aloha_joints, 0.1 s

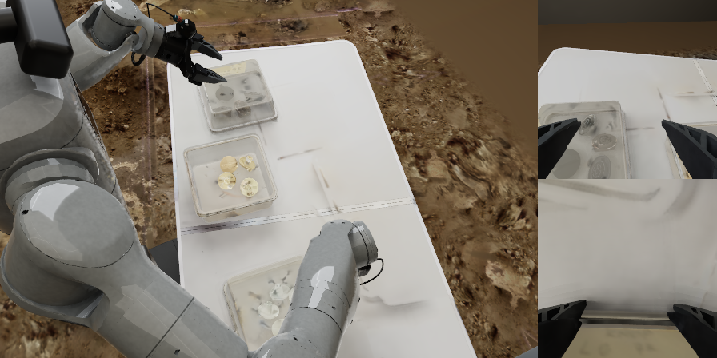R joints -35 -35 1 -92 135 37 -55, 357 -252 12, 0 0 -100, -11 -99 0, 79. L joints 119 -78 -123 -132 -1 49 -48, 352 298 209, 77 -25 -59, -27 -96 5, 79. Camera 118 -476 976, 23 48 -85, 90 -43 0
[2.074, -1.366, -2.149, -2.312, -0.013, 0.857, -0.836, 1.00, -0.616, -0.614, 0.017, -1.600, 2.350, 0.641, -0.953, 1.00]

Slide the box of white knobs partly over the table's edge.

[2.074, -1.366, -2.149, -2.312, -0.013, 0.857, -0.836, 1.00, -0.616, -0.614, 0.017, -1.600, 2.350, 0.642, -0.953, 1.00]
